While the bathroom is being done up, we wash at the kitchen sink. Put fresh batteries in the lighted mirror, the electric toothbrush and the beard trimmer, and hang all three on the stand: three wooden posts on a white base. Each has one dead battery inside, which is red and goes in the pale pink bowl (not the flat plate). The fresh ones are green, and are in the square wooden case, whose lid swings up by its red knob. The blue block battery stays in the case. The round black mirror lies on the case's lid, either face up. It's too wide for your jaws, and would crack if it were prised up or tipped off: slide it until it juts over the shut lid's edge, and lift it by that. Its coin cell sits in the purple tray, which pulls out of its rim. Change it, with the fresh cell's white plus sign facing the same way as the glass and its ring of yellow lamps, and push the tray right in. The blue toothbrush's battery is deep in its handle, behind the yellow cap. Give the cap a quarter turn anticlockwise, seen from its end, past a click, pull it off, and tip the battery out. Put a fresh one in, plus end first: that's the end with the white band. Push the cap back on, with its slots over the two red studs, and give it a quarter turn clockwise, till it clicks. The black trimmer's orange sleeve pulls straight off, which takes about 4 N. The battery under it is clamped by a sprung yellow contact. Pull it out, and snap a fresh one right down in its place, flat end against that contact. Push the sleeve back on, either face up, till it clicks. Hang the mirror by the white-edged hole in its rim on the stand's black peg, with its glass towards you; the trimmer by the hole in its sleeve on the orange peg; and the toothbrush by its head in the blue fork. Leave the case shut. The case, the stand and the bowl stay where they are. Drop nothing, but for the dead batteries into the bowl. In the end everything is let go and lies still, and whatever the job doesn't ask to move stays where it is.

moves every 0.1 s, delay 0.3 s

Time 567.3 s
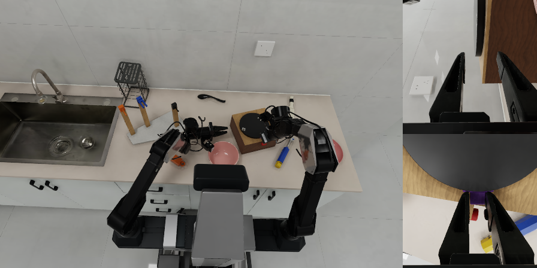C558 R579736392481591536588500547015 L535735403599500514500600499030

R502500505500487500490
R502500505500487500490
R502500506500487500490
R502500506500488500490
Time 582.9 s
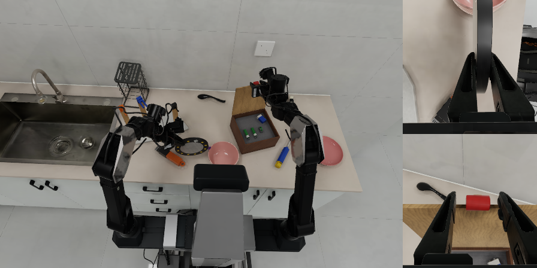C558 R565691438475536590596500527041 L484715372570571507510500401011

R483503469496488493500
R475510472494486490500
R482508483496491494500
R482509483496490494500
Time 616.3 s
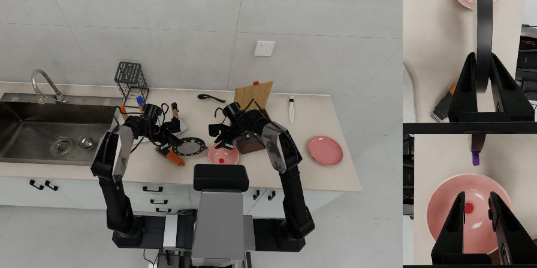C558 R522726376448585501503501600023 L479715374570570510514500401011

R517502502500511497500 L494514522501490497490
R522504503500517496500 L495514529502486495490
R517502502501512497500 L496510522503490497490
R517501500501511498505 L495512519501490497490
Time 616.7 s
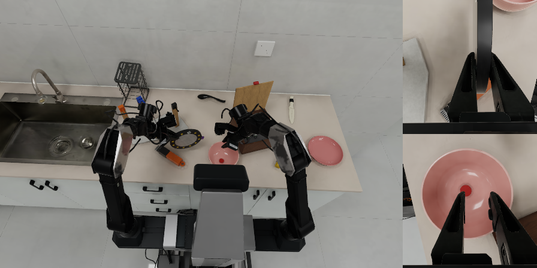C558 R530727377454588510523501597023 L477720384572566522531499405011

R522503501501516497505 L494511525502487494490
R528505499501519496500 L491511530503485493490
R529504498502519497500 L489512527502485492490
R529503497502519498500 L490510523502486492490
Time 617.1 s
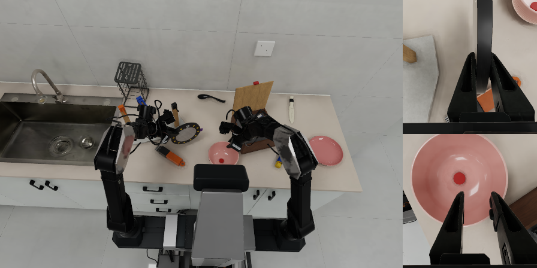C558 R538729378461590519542499591027 L476723394571560536546499411011

R529503496502520498500 L490507520503487492490
R529503495503520498500 L492504514503491494490
R529503494503519499500 L494503509502494497490
R529503492503519499505 L496501505501497499490
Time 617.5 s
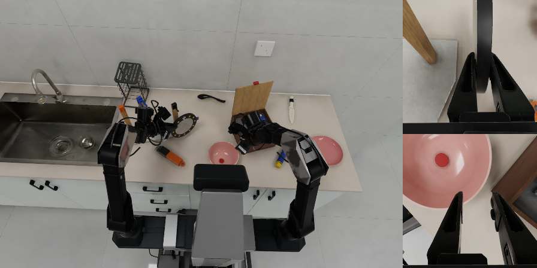C558 R549731377472591530565495575027 L473727404570550551562493422011

R530504492503519499505 L498499503
R529504490504519500500 L498498502
R530503489504520500500 L498498502
R529503487504519500500 L498498502
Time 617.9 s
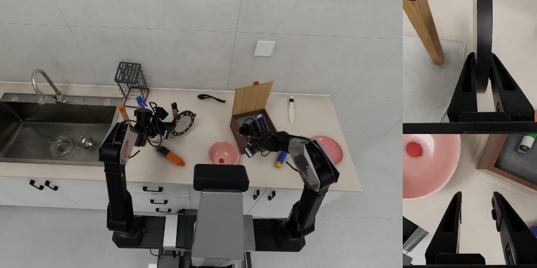C558 R560732374483590540583491555031 L471729405569548554565491425011

R529503487505519500500 L499498502
R529503486505519500500 L499499502
R529503485505519501500
R528505488506519501505
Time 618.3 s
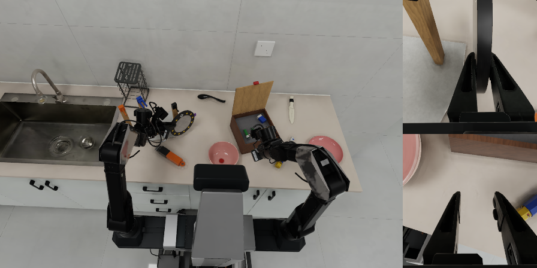C558 R571734370495588548595489529032 L471728405569548554565492425011

R527507490506518501505
R524514498506518501506
R522520505506519501500
R521525509505519501505
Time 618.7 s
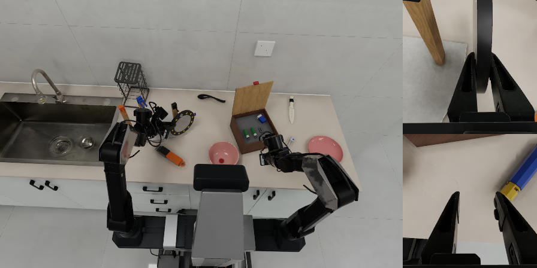C558 R582736365508584554599489503036 L471728406569548555565492425011

R522528510505518501500
R522526508505517501505
R520524504504515501500
R515518502503512500500
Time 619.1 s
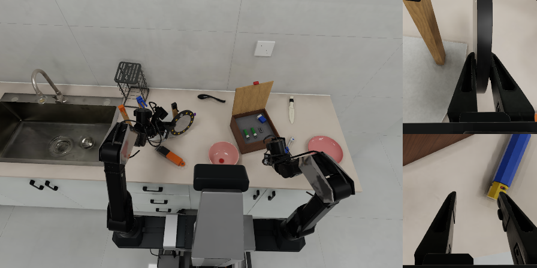C558 R590742369520578560597493476042 L471728406569548555566492425011

R513515500502510500500
R511512500503508500500
R510510500502507500500
R509508499501506500500
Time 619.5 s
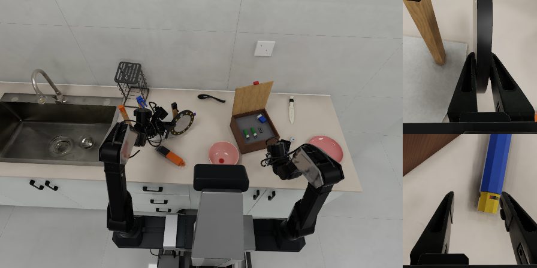C558 R596749371530574560591496459045 L471728406569548555566492425011

R508507500502506500500
R506505499501504500500
R505506498501504500505
R506505499502505501505
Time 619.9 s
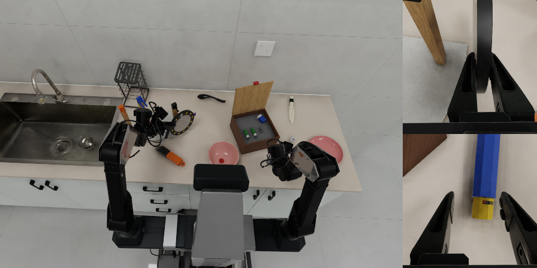C558 R599752372535572560587498451045 L471728406569548555566492425011

R506506499501504500500
R505504499
R502502499
hold
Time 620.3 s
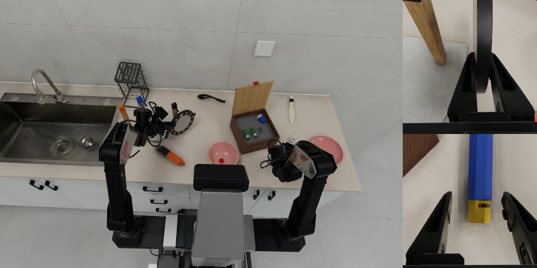C558 R601753371537571559585500448049 L471728406569548555566492425011

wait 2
R502503503 L500499500
R503506506501501501500 L500498501
R507512510 L499498502
R509517512 L498499502
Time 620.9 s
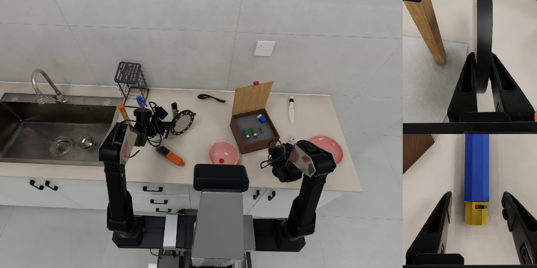C558 R602754371538571559585499447049 L471728406569548555566492425011

R509518511 L497499503
R507516510499501500500 L497500504
R505510508 L496500506
R503507506 L495501507
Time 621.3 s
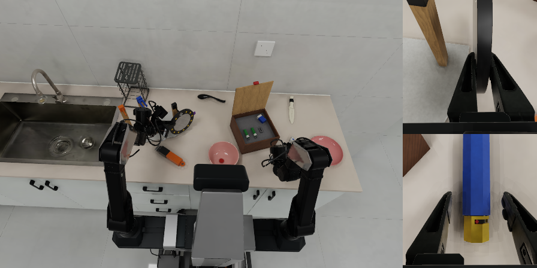C558 R605759375538571559584500446049 L470727407568548555566492425011

R501503504 L494501508
R500501502 L493501508
R500500502501500500460 L493501508
R500500501501500500460 L494501508
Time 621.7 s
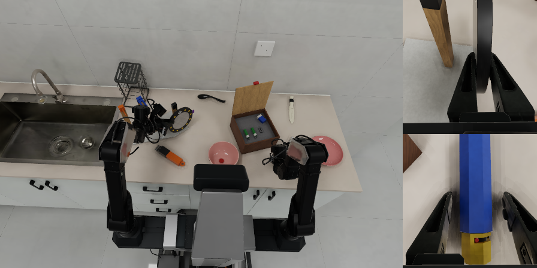C558 R606762377539571558583500445049 L468727410568548555566492425011

R500500501500500500464 L496501506
R499500501500499500471 L498500503
R500497500500500500471 L499500501
R499494500500500500471
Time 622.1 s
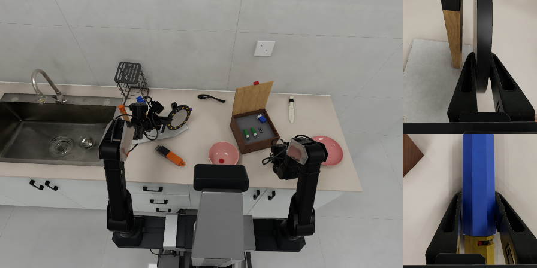C558 R606761378538571559583501445029 L466727413568548556566492425011

R498486498
R496478498 L501501498
R497480501 L501501498
R497481502503499500490
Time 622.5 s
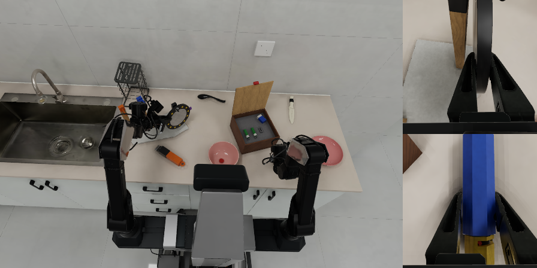C558 R606761376539573557584499445029 L465727414568548556566492425011

R497484500
R497483500
R497484502
R498487501
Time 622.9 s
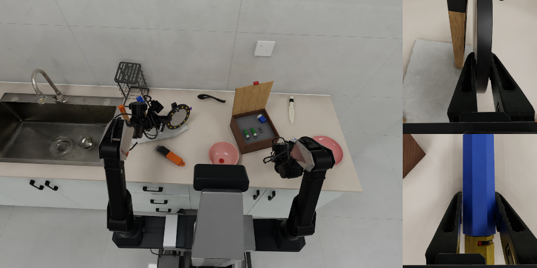C558 R606755375538573557584499446029 L466727414568548555566492425011

R498489502
R498490501
R498489501
R498489501
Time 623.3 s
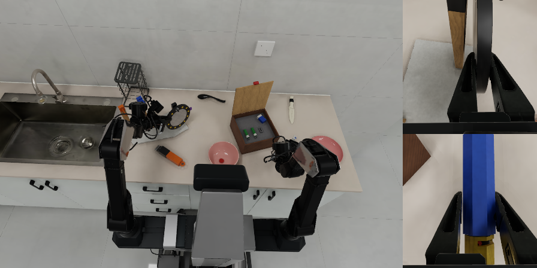C558 R605752374538572557584499446029 L466727414568548555566492425011

R498491502
R499494503
R499496502
R499496502
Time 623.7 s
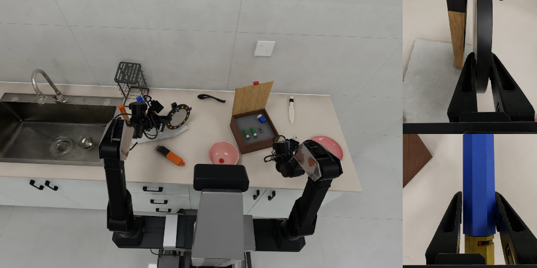C558 R604749374538572558584499446029 L466727414568548555566492425011

R499496502
R500497502
R500498502
R500498502
hold
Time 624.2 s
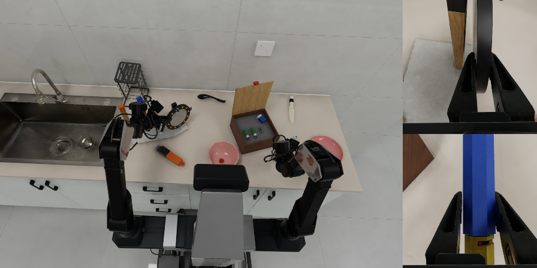C558 R604749374538572558584499446029 L466727414568548555566492425011

hold
hold
hold
R498496500500500503490 L500501500
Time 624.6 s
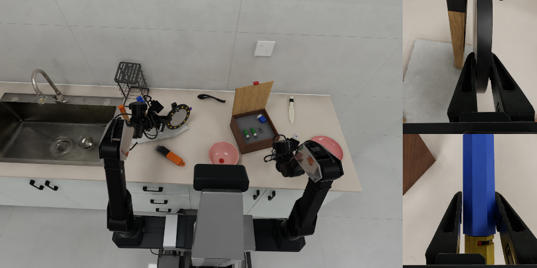C558 R604748374538571559584500446029 L466727414568548555566492425011

R497493501501499505490 L500502500
R492482502502497510490 L500503500
R488474502501495514490 L500503500
R487465501503495517490 L500504500
R487461499504495517490 L500504501
R493472498503497511490 L500503501
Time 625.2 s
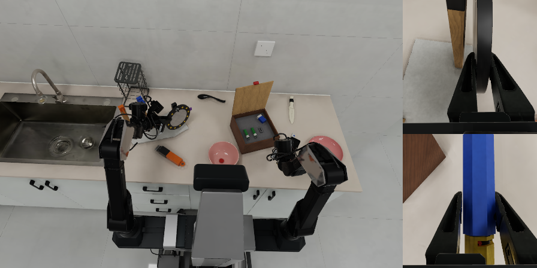C558 R600744374526576560586510450029 L466728413568548555566492425011

R493472496502497510490 L500503500500500500517
R489470491501495513490 L500502500500500500517
R491471492503496511490 L499503500499500500513
R485472497503496513490 L499504499
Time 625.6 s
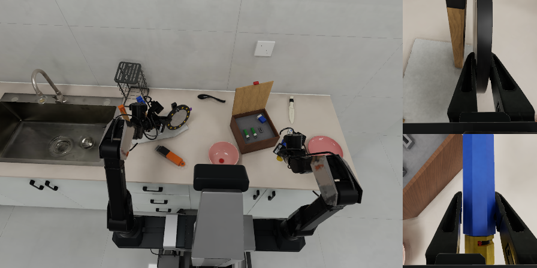C558 R596733373508578563585528455029 L466728414569547555566493425014

R477474498501494516490 L500503500
R470481507501493516490 L497499498
R467490514501493515490 L494497495
R472498513500494511490 L494496496
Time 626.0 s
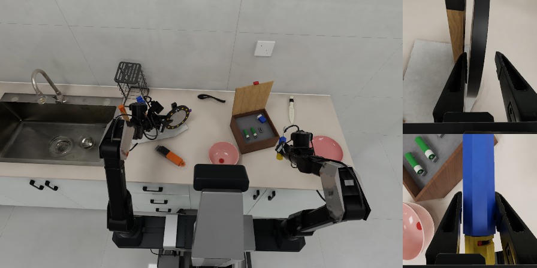C558 R589722371488576564581545462029 L466728414569547555565493425027

R472502513498494511490 L491492492500499499500
R467501514498494513490 L488491487499499498500
R470501513498494511490 L488491488
R469503510497493510490 L492491487495498497500
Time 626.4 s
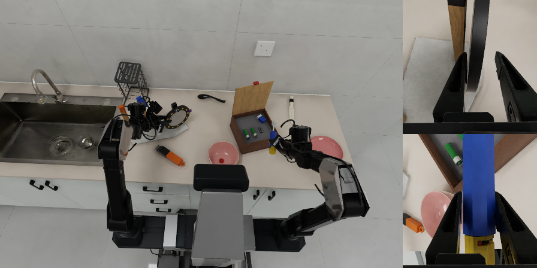C558 R578719376470571563573560467029 L464727412569547555565492425027

R465502510497493512490 L497493484491497495500
R469502509497493511490 L499494486492497495500
R468503507496493510490 L502494486491497494507
R465503507495492512490 L505495483488496492507
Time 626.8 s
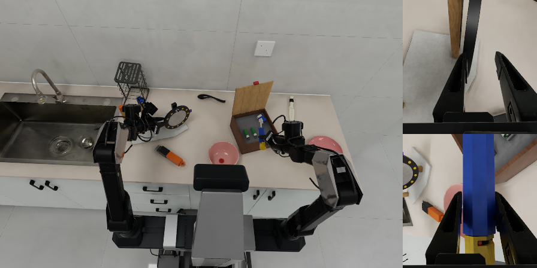C558 R566718381454566559564571471029 L461724407570548553567484427027

R469502505497492510490 L505496485490497494500
R470504503495493509490 L505496484490498494500
R464504501493492511490 L506496482488497493500
R469503502496492509490 L505496485490497494500
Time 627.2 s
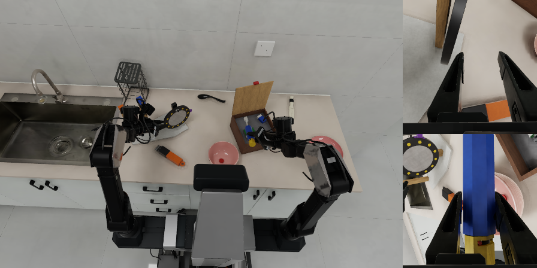C558 R554718384439561551556579473029 L461722401571549551569468434033

R470505500495492509490 L505496485490497494506
R465505498492491511490 L506497483487496493506
R471504498495492508490 L505497486490498495500
R471506496494492508490 L506498490490498495500
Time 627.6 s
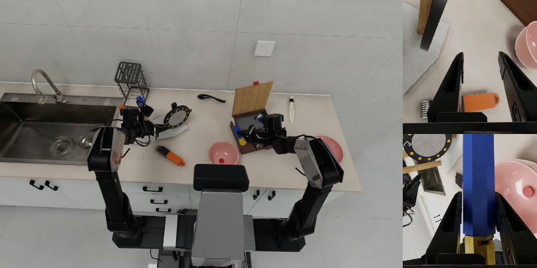C558 R543719385427555541547584472029 L463721396573550547568452444035

R467506493491490510490 L507501491487496493500
R473505495494492507490 L507501493491497495500
R473508493493492507490 L508501495490497495500
R468506489491489509490 L509503495486496493500
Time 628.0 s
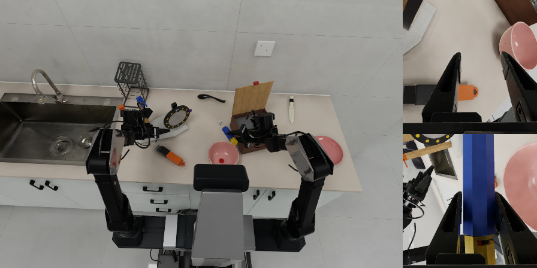C558 R530719383416547527538587469029 L465721391575551542566438458038

R475505492494491506490 L507503496490497495500
R475509489493491506490 L507503497490497496500
R470507486490489508490 L509504495486496494500
R479507491493492505490 L507503496490497496500
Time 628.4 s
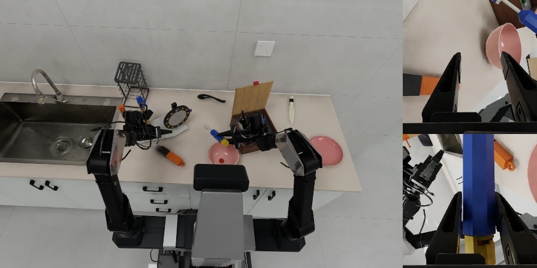C558 R520722381410541513534587465029 L467722389577551538563427471038

R477510486492490504490 L508503496489497496505
R473508482490488507490 L509504495485495494505
R480507489494492505490 L507503497491498496500
R481511485493491503490 L507503496490498497500
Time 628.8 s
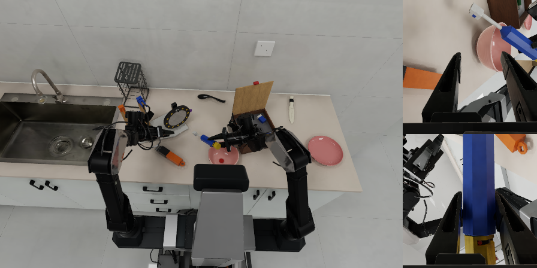C558 R511723376406533499531586459029 L469723387578552535559420488040

R479509482490488504490 L508503495485495495500
R482508485492490504490 L511504494483495494500
R486508487495493502490 L511504494483495494500
R494505493497496501490 L510504493483495495500
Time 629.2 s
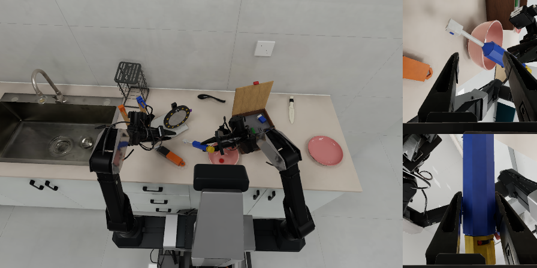C558 R503725371405525483530583453029 L472724386580553530553416507042

R498501498 L510504493483495495500
L510504493482495495505
L510504493482495496505
L510504493482494496500
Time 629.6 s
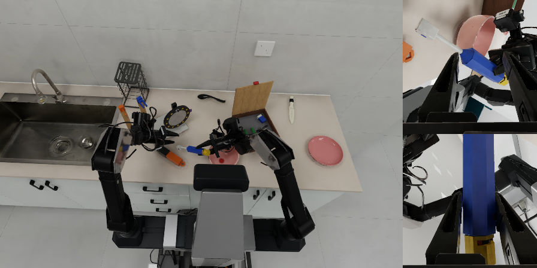C558 R499727369405523477532581451029 L476725383581553524545417533042

L510503493483494496500
L510504492483495496500
L510504492482495497500
L509505492482495497500
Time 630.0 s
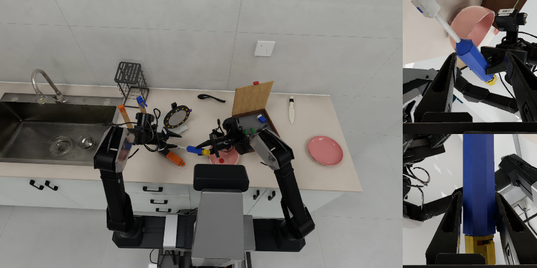C558 R499727368406522476532581451029 L479727380583553518536426557047

L508503494485495498500
L506502495489497499500
L506502496490497499500
L506502496488496498500
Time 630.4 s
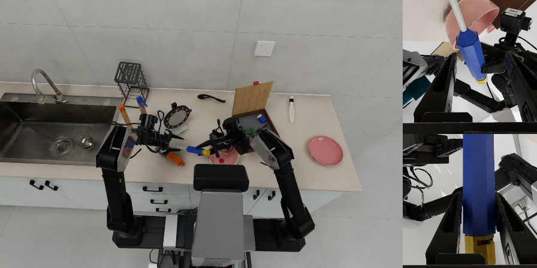C558 R499727368406522476532581451029 L482728377584554512527441576047

L506502495489497498500
L505502496492498499505
L504502497494499500505
L503501499496500500500
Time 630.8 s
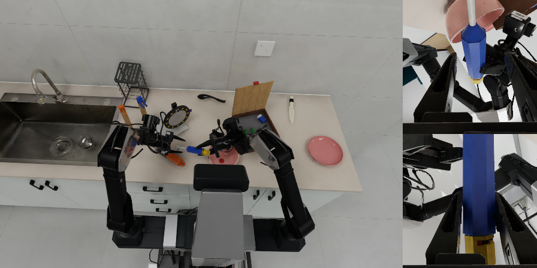C558 R499727368406522476532581451029 L484729375584554508522453586047

L502500500
hold
hold
hold
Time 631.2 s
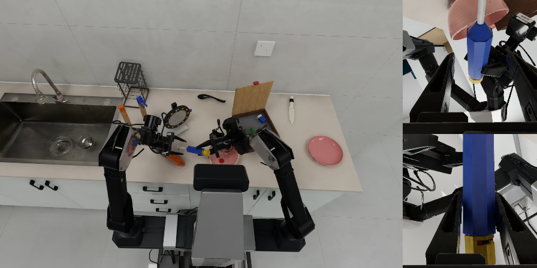C558 R499727368406522476532581451029 L484729374584554506521458588051

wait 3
L504503500
L507505500
L511509500501500500500
L512511500
L511511499
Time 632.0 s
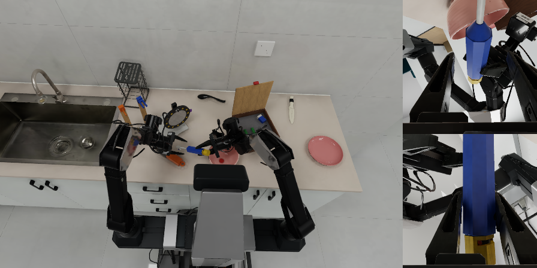C558 R499727368406522476532581451029 L486729375585553505521458588051

L506507499
L505506499
L505506500
L506507499
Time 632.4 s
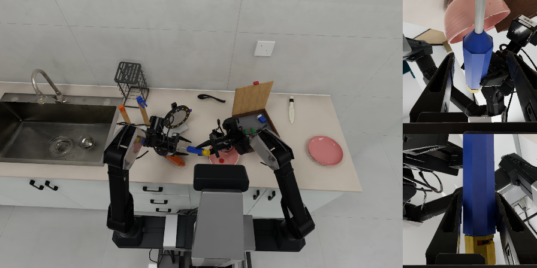C558 R499727368406522476532581451029 L490732375585553505521458588051

L505507499
L503505499
L503504500
L503504500
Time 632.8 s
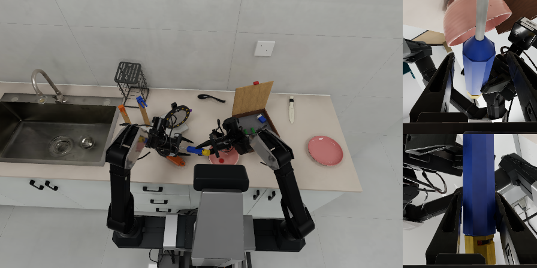C558 R499727368406522476532581451029 L493734375585553506521457588051

L502503500
L500503500
L499502500501499501460
L499502500501499501460
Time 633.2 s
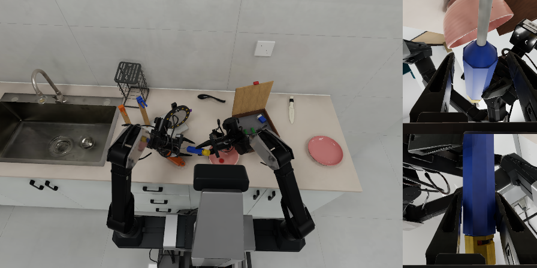C558 R499727368406522476532581451029 L494734375585553505521458588051

L500501499500500501462
L500500500501500501471
L499500500500500501471
L499501499500500501471
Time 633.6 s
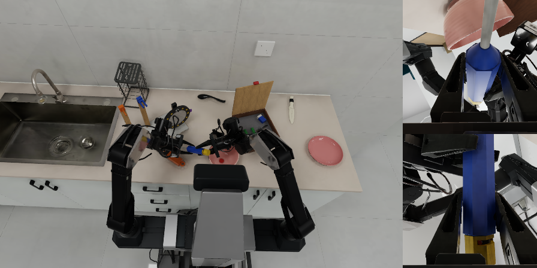C558 R499727369405522476531582451029 L494735375584553506521458588029

hold
hold
hold
hold
